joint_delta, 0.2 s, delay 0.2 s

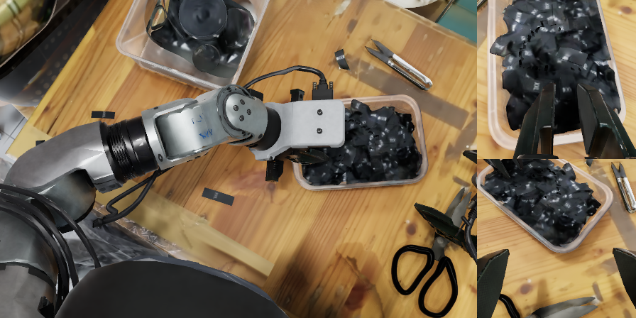R joints -21 -51 -5 6 13 20 73, 287 -210 92, 38 65 -66, 86 -51 -1, 82. L joints -66 29 -58 10 -37 41 -29, 298 -63 53, 14 -70 -70, -98 -19 0, 17. Camera 115 -4 723, 21 6 -98, 26 -97 0

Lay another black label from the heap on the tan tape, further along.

R500500500500500500500501 L505501496501501498497483
